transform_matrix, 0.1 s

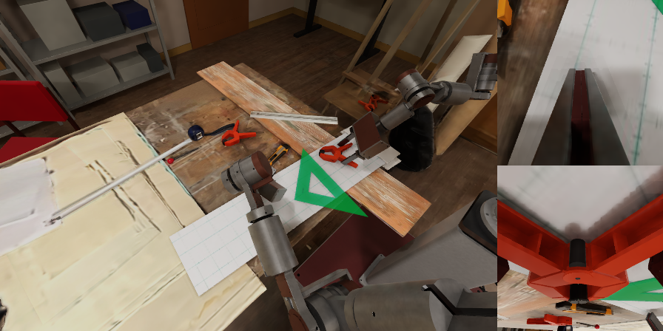R 437 -68 39, 35 36 -86, -71 71 1, 84. L 516 237 33, 11 -63 -77, -99 -17 0, 0. Camera 222 595 725, 46 -39 -79, -64 -76 0
right matrix: -0.614 -0.707 0.351 0.437 -0.608 0.707 0.360 -0.068 -0.503 0.008 -0.865 0.039; gripper: 0.084
left matrix: 0.132 -0.985 0.110 0.516 -0.754 -0.172 -0.633 0.237 0.643 0.000 -0.766 0.033; gripper: 0.000

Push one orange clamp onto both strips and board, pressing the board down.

right matrix: -0.616 -0.704 0.352 0.432 -0.602 0.710 0.365 -0.072 -0.507 0.013 -0.862 0.038
left matrix: 0.132 -0.985 0.110 0.516 -0.755 -0.172 -0.633 0.237 0.643 0.001 -0.766 0.033
